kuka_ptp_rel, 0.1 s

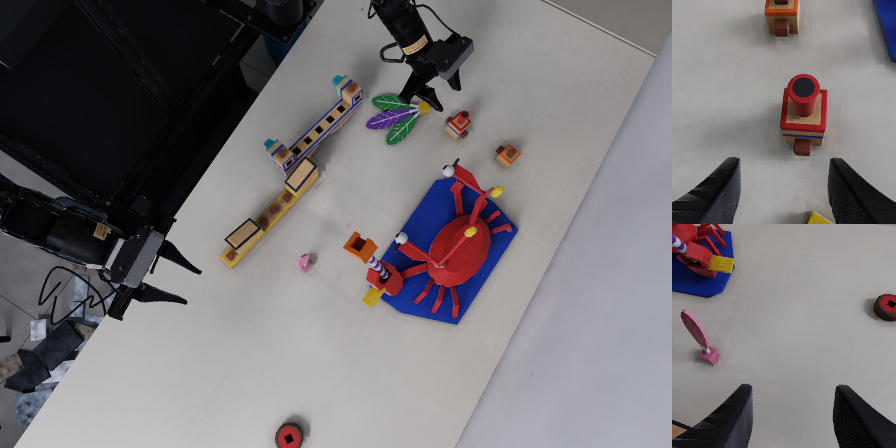R joints 14 38 -25 -3 31 3, 222 -267 220, 77 11 -63, 16 -99 2, 42. L joints 0 94 -38 38 -7 -27, 387 307 76, 68 -1 -74, -13 -98 -11, 51. Camera 453 -195 964, -12 18 -98, 84 55 0

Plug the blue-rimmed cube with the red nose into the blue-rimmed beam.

R: PTP_REL {A1 0.04, A2 0.07, A3 0.00, A4 -0.09, A5 -0.10, A6 0.23}
R: GRIP(43.0)
L: PTP_REL {A1 0.86, A2 1.06, A3 0.72, A4 -1.59, A5 -2.97, A6 2.45}
L: GRIP(51.9)
